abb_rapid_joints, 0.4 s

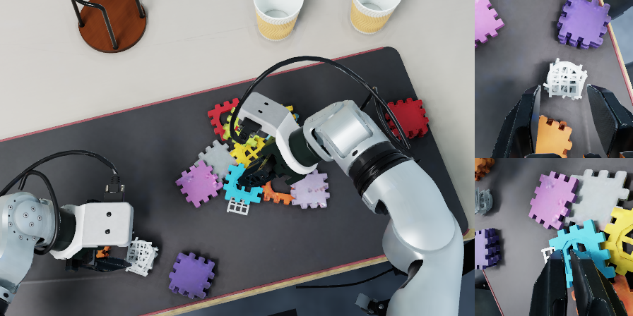R joints -76 -42 70 43 62 50 57, 326 -64 36, -2 69 -72, 66 -54 -53, 7. L joints -55 60 -50 3 -21 12 -73, 259 107 59, -13 -57 -81, -98 20 1, 39. Camera 58 1 929, 32 -6 -95, -19 -98 0
T_ROB_R: MoveAbsJ [-75.5,-41.7,69.8,42.8,61.8,50.0,56.5], vmax, fine, tool0;
T_ROB_R: g_MoveTo 6.6;
T_ROB_L: MoveAbsJ [-55.1,60.4,-50.1,3.0,-20.6,11.8,-73.3], vmax, fine, tool0;
T_ROB_L: g_MoveTo 39.5;

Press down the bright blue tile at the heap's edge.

T_ROB_R: MoveAbsJ [-73.8,-40.1,70.9,45.6,60.4,47.2,57.0], vmax, fine, tool0;
T_ROB_R: g_MoveTo 6.4;
T_ROB_L: MoveAbsJ [-52.3,59.8,-45.2,-15.6,-29.4,41.0,-53.1], vmax, fine, tool0;
T_ROB_L: g_MoveTo 43.9;
